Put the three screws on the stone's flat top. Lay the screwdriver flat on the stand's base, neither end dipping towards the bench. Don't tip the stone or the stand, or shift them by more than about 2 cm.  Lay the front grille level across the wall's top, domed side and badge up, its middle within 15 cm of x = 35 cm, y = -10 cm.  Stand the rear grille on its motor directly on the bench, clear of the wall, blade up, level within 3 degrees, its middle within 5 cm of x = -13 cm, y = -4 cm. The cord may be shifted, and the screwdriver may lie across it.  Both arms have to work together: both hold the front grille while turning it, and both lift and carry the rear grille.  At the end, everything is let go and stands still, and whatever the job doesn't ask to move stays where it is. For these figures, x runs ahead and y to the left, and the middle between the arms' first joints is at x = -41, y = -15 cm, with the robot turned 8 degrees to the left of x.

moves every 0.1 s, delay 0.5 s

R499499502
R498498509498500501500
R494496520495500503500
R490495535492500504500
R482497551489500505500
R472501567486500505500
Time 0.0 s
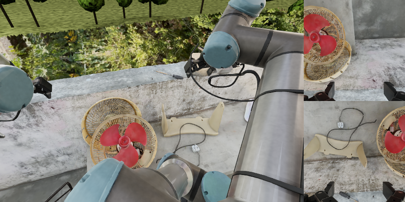C540 R547584390490589544402499479087 L395587354490590543403501475088

R460509582484501504500
R444520595482501503500
R425533604481501501500
R436530582485501500500
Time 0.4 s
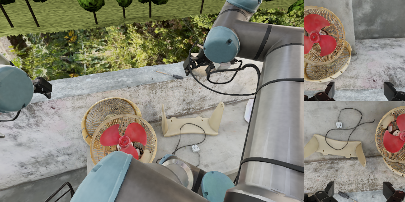C540 R545583394488590541402497479087 L395587354490590543403501475088

R420542583485501498500
R405554581485501496500
R421546563488500497500
R404559563488500495500
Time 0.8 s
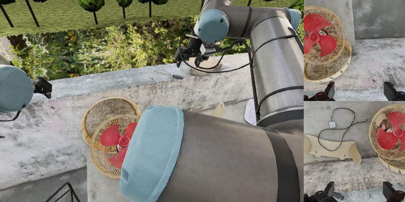C540 R536584412485594529402491480087 L395587354490590543403501475088

R391569557489500494500
R410558543491500494500
R399566538492500493500
R397570531492500492500
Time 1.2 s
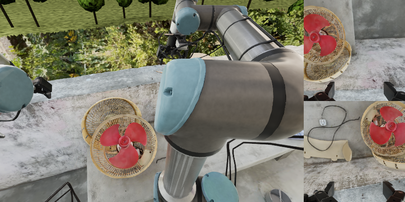C540 R514595434487598515402489482087 L395587354490590543403501475088

R418556522494500494500
R418558516495500494500
R428553510496500495500
R441544506497500495500
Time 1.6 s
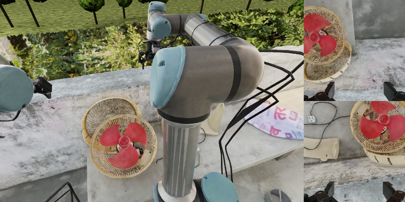C540 R494608445491599507402492483087 L395587354490590543403501475088

R458531504498500497500
R474519502
R486510501
R493505501
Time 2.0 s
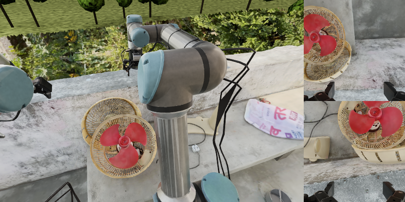C540 R473622450497600502401497483087 L395587354490590543403501475088

R496503501
R498502501
hold
hold
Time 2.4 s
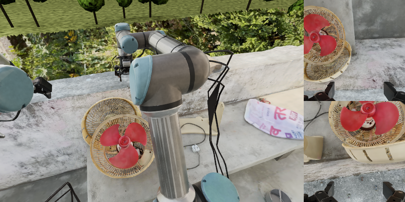C540 R461631451500600500401500484087 L395587354490590543403501475088

hold
hold
hold
R500502499500500499460
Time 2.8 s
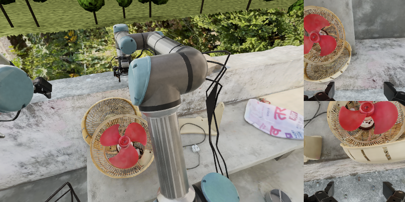C540 R460632451500600500401500484087 L395587354490590543403501475088

R499506498500500499460
R499506498500500499460
R498508497
R498510497500500499460
R498509498500500499460
R498509498500500499473
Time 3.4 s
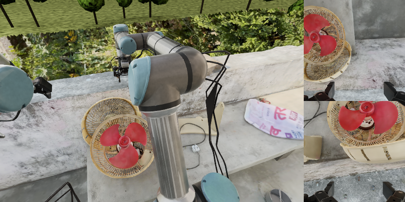C540 R460632451500600500401500484087 L395587354490590543403501475088

R499509498500500499473
R499509499500500499479
R500509499500500500492
R500508499
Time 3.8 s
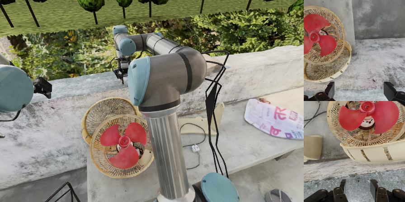C540 R459633451501600500401501483048 L395587354490590543403501475088

R500508499
R500507499
R500506499
R500506499
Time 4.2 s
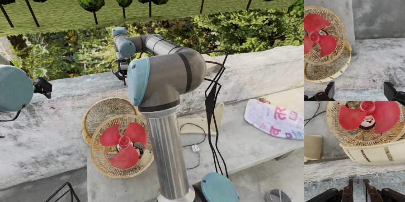C540 R459635450501600501401501483021 L395587354490590543403501475088

R500506499
R500506499
R500505499
R500504499
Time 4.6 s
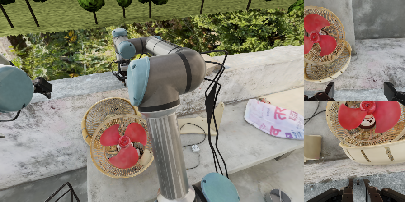C540 R459637450501600501401501483020 L395587354490590543403501475088

R500504499
R500504499
R500504499
R501505499
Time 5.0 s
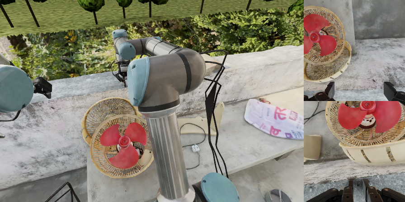C540 R459638450501600501401501483020 L395587354490590543403501475088

R500500500
hold
R500499500
hold
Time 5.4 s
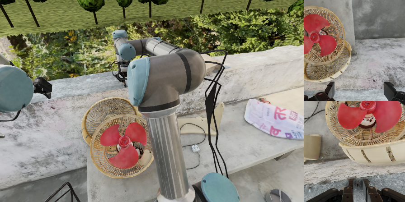C540 R459638450501600501401501483020 L395587354490590543403501475088

hold
R500499500500500500480
R500499500501500500480
R500499500501500500480
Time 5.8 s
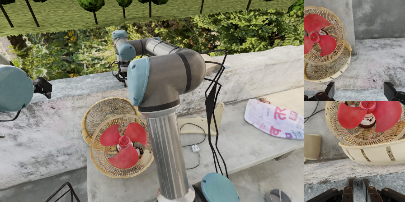C540 R459638450501600501401501483020 L395587354490590543403501475088

hold
R501499499500500500490
R501499499500500500495
R501499499500500500495
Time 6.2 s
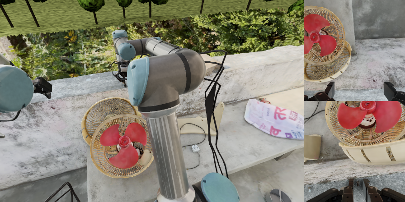C540 R459638451501600501401501483020 L395587354490590543403501475088

R500499499500500500495
hold
hold
hold
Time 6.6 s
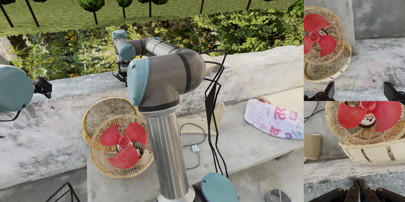C540 R459638451501600501401501483005 L395587354490590543403501475088

hold
R500492499
R500485499
R505473501
R509461504
R519455509
R528453513
R525463511
R519474508
R512485505
R506491503
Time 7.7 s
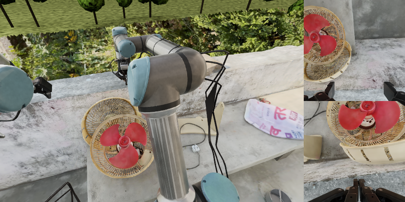C540 R460633451501600501401501483005 L395587354490590543403501475088

R503495502
R502497502
R501498501
R501498501
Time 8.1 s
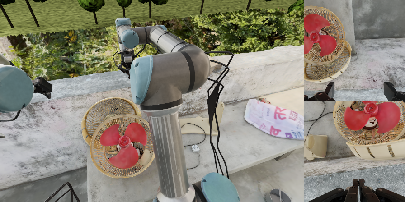C540 R465624453501600501401501483005 L395587354490590543403501475088

hold
hold
R509499508501502500495
R531499528502506501495
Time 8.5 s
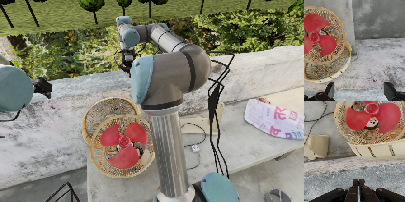C540 R466623454501600501401501483005 L395587354490590543403501475088

R567498556504513502495
R612499586507520503495
R601501576506518503495
R639500590508523503495
R608501566507518502495
R649500576509523502495
R618501556507518502495
R662500563509524502495
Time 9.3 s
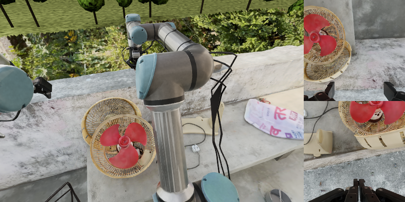C540 R479622465500600504400500492005 L395587354490590543403501475088

R627501546507518501495
R596501532505514501495
R630501533507518500495
R601501524505514500495
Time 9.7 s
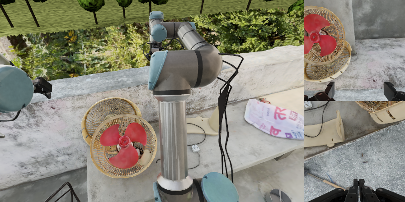C540 R508622485499599511400498509005 L395587354490590543403501475088

R645501525507519500495
R615501518505515500495
R639501514507518500495
R605501509505513500495
